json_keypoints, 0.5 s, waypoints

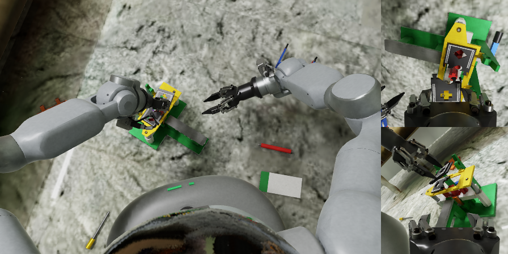R 439 -123 166, -4 91 -42, 73 -26 -63, 72. L 478 19 197, 22 -34 -91, 54 83 -18, 60. Camera 115 -5 1261, 24 -5 -97, -20 -98 0
{"right": {"points": [444.3, -232.1, 216.1, 405.6, -111.2, 195.6, 473.0, -134.8, 137.1]}, "left": {"points": [450.9, 60.0, 306.6, 499.1, 51.9, 190.0, 456.4, -13.8, 204.1]}}

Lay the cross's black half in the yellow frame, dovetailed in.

{"right": {"points": [444.2, -232.1, 216.3, 405.5, -111.2, 195.6, 473.3, -134.9, 137.2]}, "left": {"points": [457.6, 52.6, 287.7, 497.3, 39.3, 173.6, 473.3, 9.4, 175.2]}}
